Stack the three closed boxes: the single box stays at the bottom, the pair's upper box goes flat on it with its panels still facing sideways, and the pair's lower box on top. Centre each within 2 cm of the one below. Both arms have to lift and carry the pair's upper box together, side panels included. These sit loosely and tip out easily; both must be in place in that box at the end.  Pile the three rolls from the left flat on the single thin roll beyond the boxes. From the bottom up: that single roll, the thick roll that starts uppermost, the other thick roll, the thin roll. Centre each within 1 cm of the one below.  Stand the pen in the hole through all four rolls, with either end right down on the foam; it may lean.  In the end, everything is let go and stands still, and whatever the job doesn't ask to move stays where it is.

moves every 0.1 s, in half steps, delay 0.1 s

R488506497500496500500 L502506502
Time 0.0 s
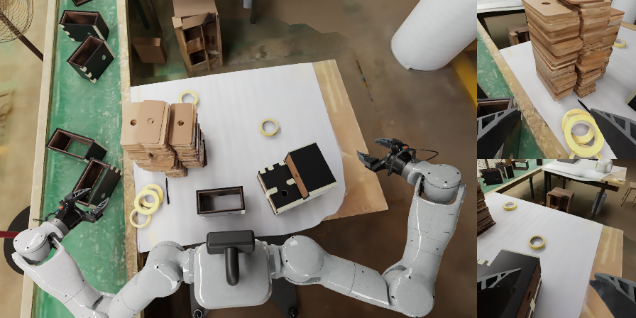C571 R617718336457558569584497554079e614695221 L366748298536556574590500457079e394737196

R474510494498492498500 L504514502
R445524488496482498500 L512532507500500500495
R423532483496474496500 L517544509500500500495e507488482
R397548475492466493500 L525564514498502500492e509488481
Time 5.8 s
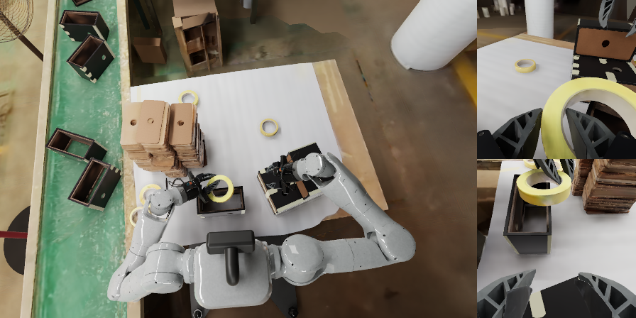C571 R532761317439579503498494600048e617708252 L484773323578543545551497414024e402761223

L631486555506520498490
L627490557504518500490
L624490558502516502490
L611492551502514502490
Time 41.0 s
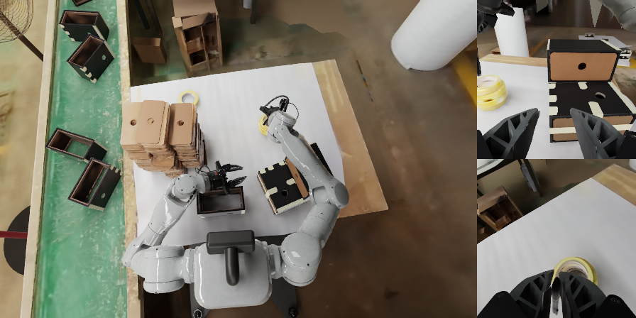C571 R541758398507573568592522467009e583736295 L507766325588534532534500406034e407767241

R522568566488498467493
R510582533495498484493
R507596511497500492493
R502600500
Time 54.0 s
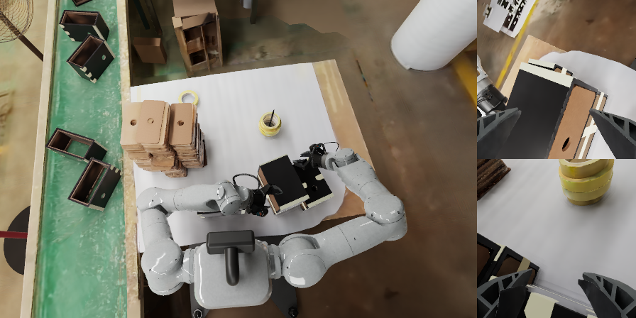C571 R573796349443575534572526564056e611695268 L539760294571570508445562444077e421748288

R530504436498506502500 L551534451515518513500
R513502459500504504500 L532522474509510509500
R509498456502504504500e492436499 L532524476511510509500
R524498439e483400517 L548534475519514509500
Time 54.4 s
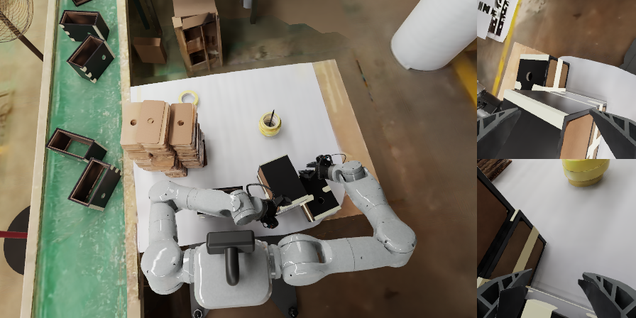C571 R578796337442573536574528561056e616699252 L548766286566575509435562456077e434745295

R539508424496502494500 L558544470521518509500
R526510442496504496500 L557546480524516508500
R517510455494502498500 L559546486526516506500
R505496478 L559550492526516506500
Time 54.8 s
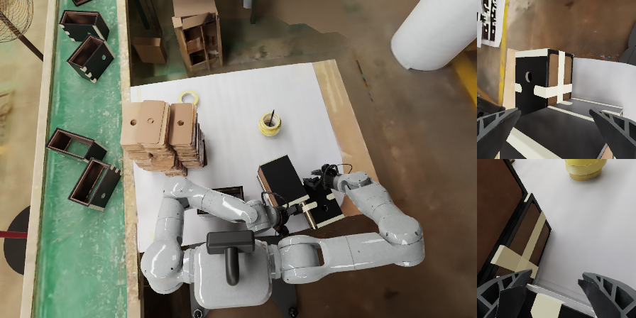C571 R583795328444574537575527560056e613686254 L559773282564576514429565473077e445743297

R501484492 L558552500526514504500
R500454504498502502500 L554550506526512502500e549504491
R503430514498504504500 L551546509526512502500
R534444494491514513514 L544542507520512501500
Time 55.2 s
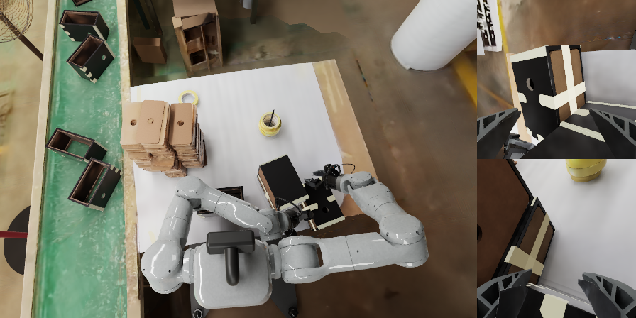C571 R584787327444574536576530558056e612681253 L573783283565572523427568495077e456742297

R564462472486524523514 L537538511518510501500
R594496440478538535516 L529530510514506501500
R605514423475546544509 L524524508512504501500
R594534416473544542506 L516516505508504501500
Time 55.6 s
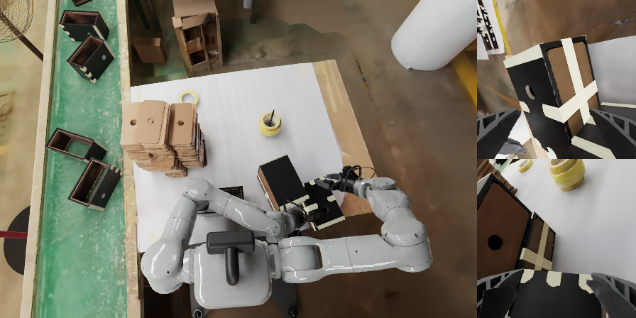C571 R596782319435565540576553538075e612679251 L579788285566570527427568505077e461742296

R579540423475538538500 L510512501504504500500e505512492
R552532445484524527500 L504506500e501514492
R533526462489516515500 L500504498
R513510485493508508500e502512504
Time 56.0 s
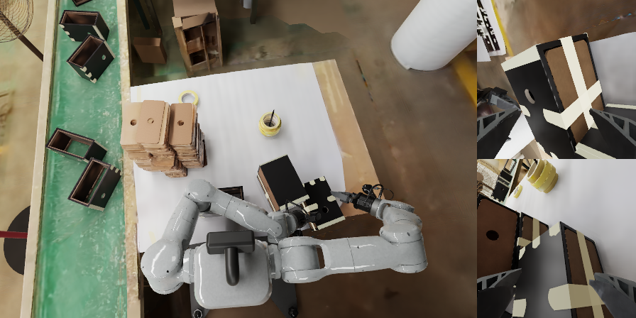C571 R611787306431554548566575511079e615690250 L580790285567569527427568508077e462744295

R503508492
R498504498
hold
hold
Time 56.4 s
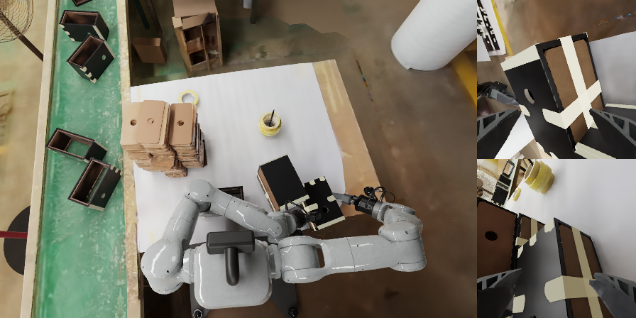C571 R611788305431554547565575510079e615691250 L580790285567569527427568508077e462744295

hold
R492502499498500498500 L508500505
R486502501496502494500 L515500509502498500500
R472498500494502494500 L525500514
R462498497492502493500 L529500516500498498500
R468498496496502496500 L525500516
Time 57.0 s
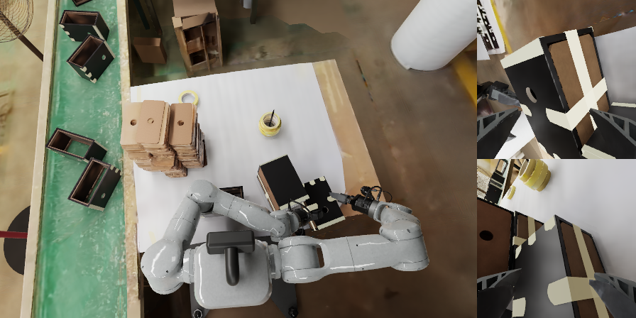C571 R607789305434559547568573506079e614687251 L584790288567569529427568508077e465744294

R476496494 L521500511500498500500
R480500493 L518496507e513510489
R480500493 L514494505e509512489
R482500493 L512492503
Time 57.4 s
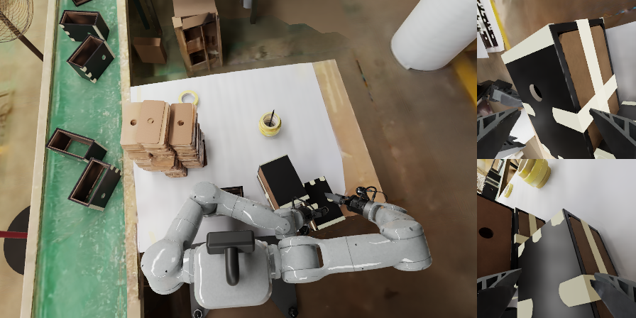C571 R604789305436560547570571505080e613682251 L587790290566569529426567507077e468745292

R482500493 L510490505
R484490495 L512480505
R484482495 L514468505
R492460499498498504500 L520444507503500492500
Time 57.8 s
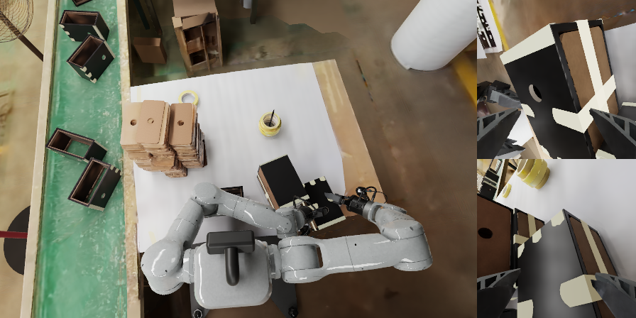C571 R604788305437561548571570504081e612680251 L587790290565571529425566506077e469745292

R498442502498498502500 L523426510503502490500
R506418504498500500500 L529402512503502490500
R510404507496500500500 L531386512503502490500e522476503
R504392504498500498500e449424507 L525370510503504488500e520474505
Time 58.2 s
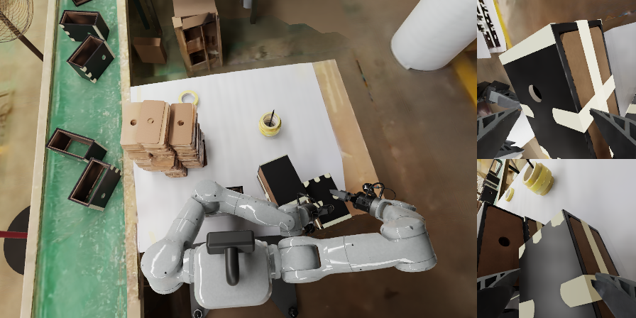C571 R607772306438563547572569502081e606669251 L591774292567569528427568507078e471740294

R496388502498500498500e442424500 L518366507501502488500
R492386497 L512364503501502488500
R490384499498500498500 L510364503503502488500
R488388499 L508368503503502490500
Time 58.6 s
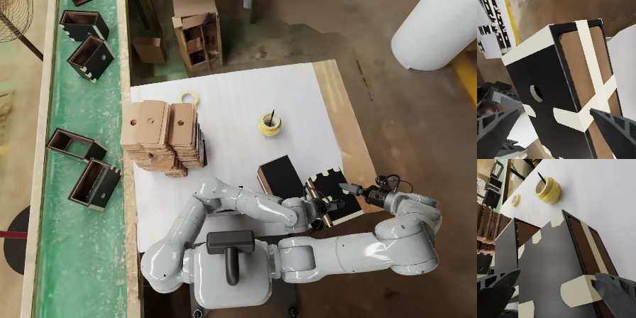C571 R608749307441565547574567501081e595656249 L592751292570567526430571507078e474733296

R488392499498500498500e453456461 L506372502503504490500
R490412499e469470454 L506392502503502490500e503432520
R490422503502498500500 L508408507503500490500e499428520
R490448503 L505436508505500492500
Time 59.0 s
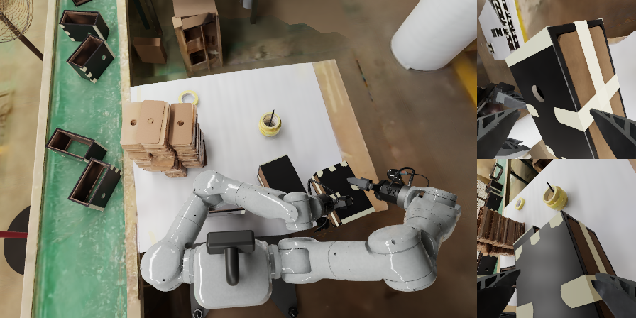C571 R608731307442567546576565499081e588648243 L592732291572565524432573509078e476723298

R492468501e498498466 L505456508503500492500
R490486499e508504466 L506474504e495472508
R488492503 L506482504e495474508
R490498501 L505488508
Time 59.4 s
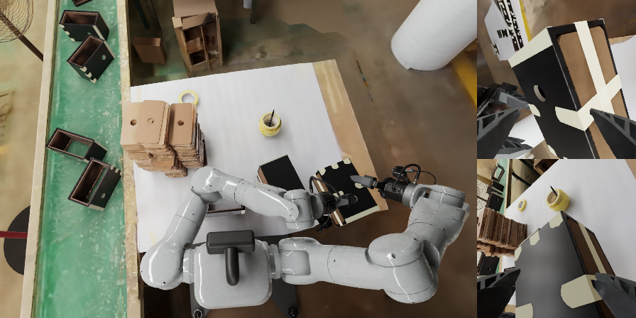C571 R608727307443568547576565499081e587647240 L592727291574563524433574509078e475718300

R490500499 L506492506
R490500499 L506490506
R490500499 L506490506
R490500499 L506490506
R490500499 L506490506
R490500499 L506490506
R490500499 L506490506
R490500499 L506490506
R490500499 L506490506
R490500499 L506490506
R480500503 L497490510
R472500506 L487490511
R449498511 L467490518502500498500e461476519
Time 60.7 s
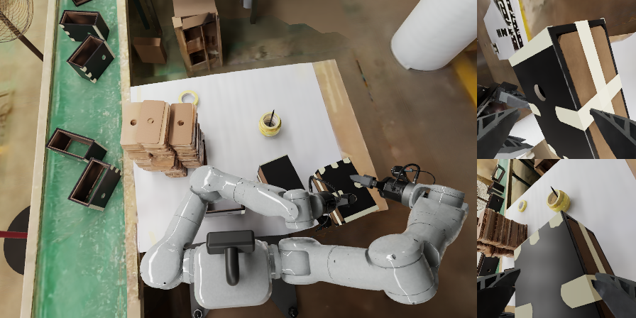C571 R607727307443568547576565499081e586647239 L591727292573563524433574509078e473716301

R431498515498496504500e486492467 L451490521e444472524
R408496522500494502500e480490465 L428490531506498500500
R392492527504492504500 L414492530504500502500
R384494526502492504500 L406490532
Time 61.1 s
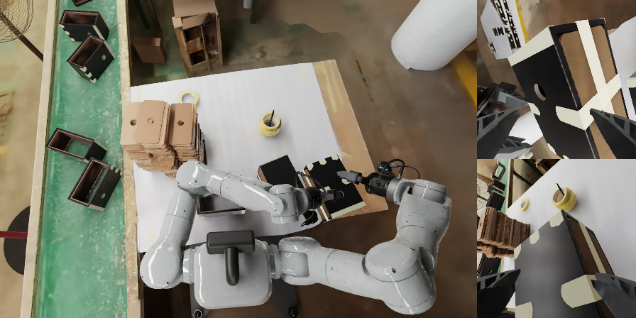C571 R594727311443568546576565500081e582645235 L578727296572565525432572509078e461714305

R384498526500492504500 L406488532500500500500
R382500524500492502500 L404490532e398494503
R382502522500494502500 L404488532502500500500e394490497
R392502521500494502500 L412488532
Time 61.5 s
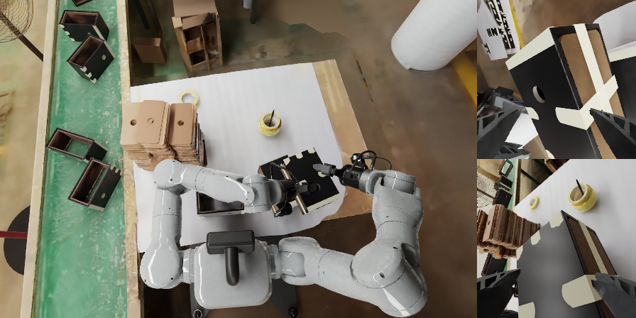C571 R570726319441567546576565503081e574641235 L555728303570568523429570509078e440716306

R401502517498492502500 L420488529504500500500
R423512511498492502500 L442498522
R442520504498494502500 L463506518e445496486
R464532498 L485520507e463496489
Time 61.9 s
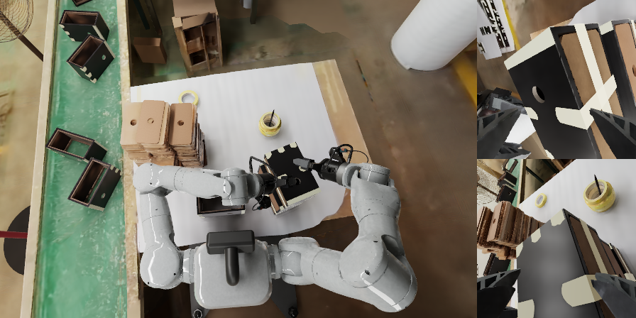C571 R556728323440567544576565505081e569638238 L541729307569569524428569509078e426717303

R478538495 L498526506
R485532491498498504500 L504520502
R487522491498498506500 L506512502
R489512491498498506500 L506504502
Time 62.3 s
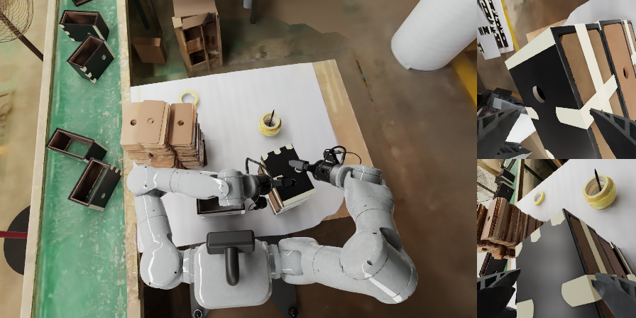C571 R555733323440567544576564505081e570639241 L540734307569569524428569510078e422718302

R487508491496498504500 L502502500
R494504494 L496504498
R502502498 L492506495
R510500505 L486504493e480492495
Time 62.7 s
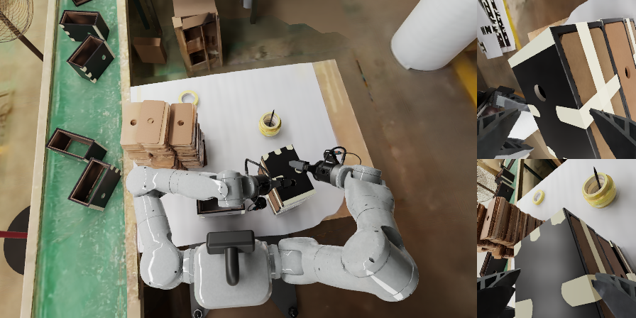C571 R556734323439567543576565505080e571639242 L540734307570567525429570510077e421718301

R520502507 L481502491e476490492
R522498505 L478496493
R520492505 L481490491
R530482508 L469478486
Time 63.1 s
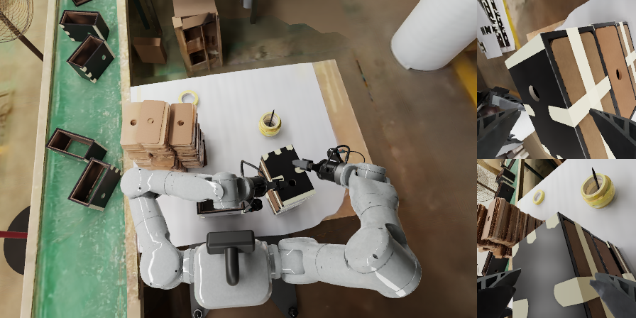C571 R560733324439566543575566505080e573640243 L536734306570567525429570510077e416717300

R542474509 L459470483
R536478508 L467474488
R524486508 L476482492
R510494503 L488492495
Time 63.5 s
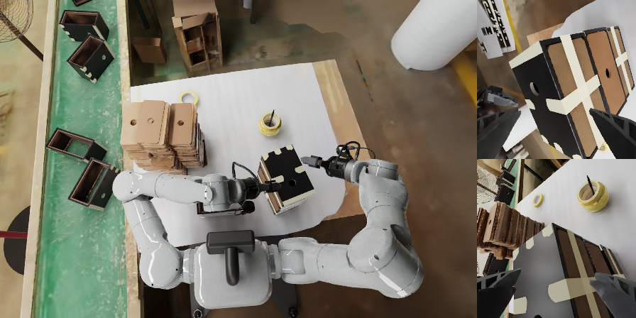C571 R566729325439567543575566505080e574641243 L529730303570567524429570510077e411716297

R504498500 L496496498e494488498
Le496488500
hold
hold
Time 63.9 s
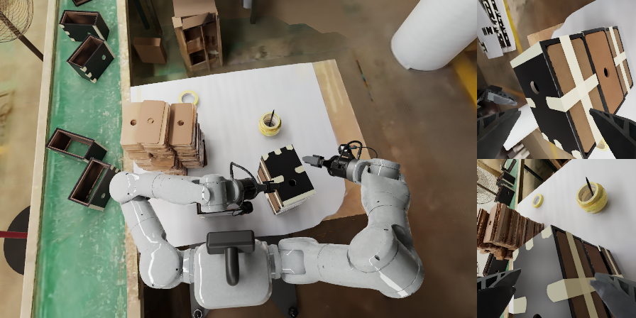C571 R567729325439567543575566505080e575641243 L528729303570567525429570510077e410715297

hold
hold
hold
hold
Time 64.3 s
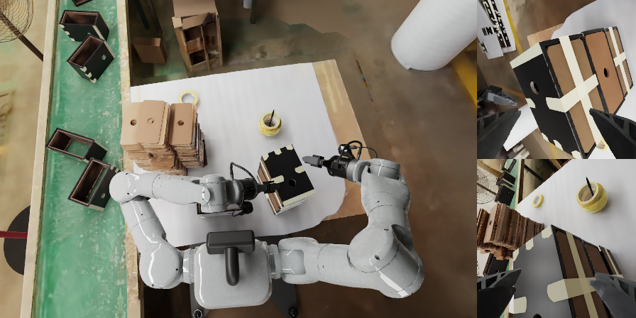C571 R567729325439566543575566505080e575641243 L528729303570567525429570510077e410715297

hold
hold
hold
hold
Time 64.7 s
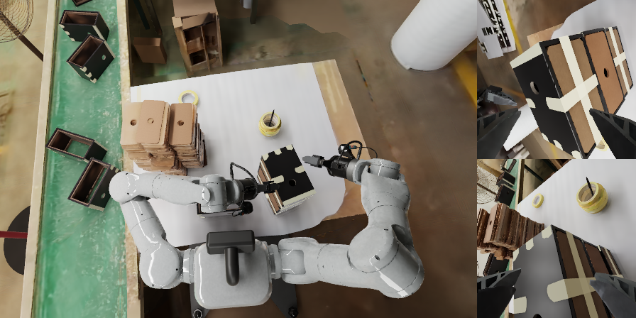C571 R567729325439566543575566505080e575641243 L528729303570567525429570510077e410715297

hold
hold
hold
hold
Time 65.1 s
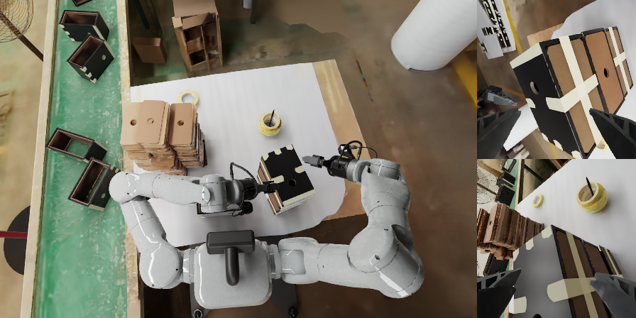C571 R567729325439566543575566505080e575641243 L528729303570567525429570510077e410715297

done
